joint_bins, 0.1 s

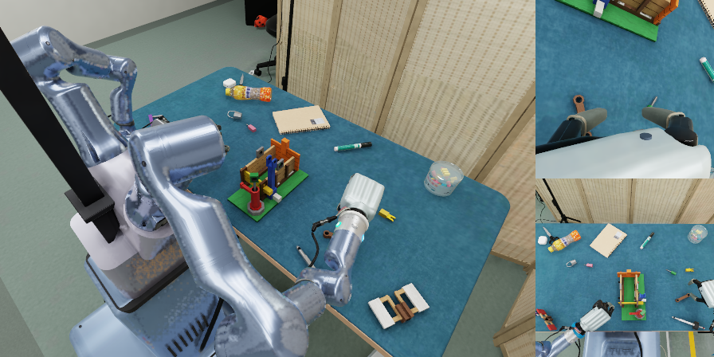R joints -14 -91 64 -83 -156 36 39, 376 -321 164, 29 49 -82, 89 19 42, 38, tips -6 67 134, -4 127 142, -12 86 85, -30 85 81, -49 91 78. L joints -47 -104 28 -80 91 102 72, 302 76 133, 71 -20 -67, 24 -84 50, 24, tips -8 71 134, -6 120 141, 5 86 86, 23 87 81, 41 93 79. Camera -130 -521 780, 49 47 -73, 68 -73 0

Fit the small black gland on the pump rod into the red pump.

128 128 128 128 128 128 128 100 128 127 128 128 128 128 128 128 128 128 128 128 128 128 128 121 128 130 125 131 123 138 0 128 128 128 128 128 128 128 128 128 128 128 128 128 128 128
